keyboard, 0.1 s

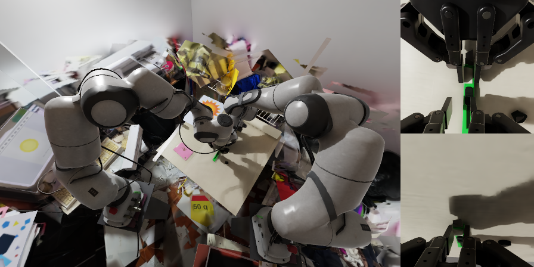R 131 847 410, -38 70 -60, 85 0 -53, 18. L 100 830 376, 0 100 5, 86 2 -51, 28. Camera 864, -1 85 52, 100 1 0

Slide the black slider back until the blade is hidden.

R> x18
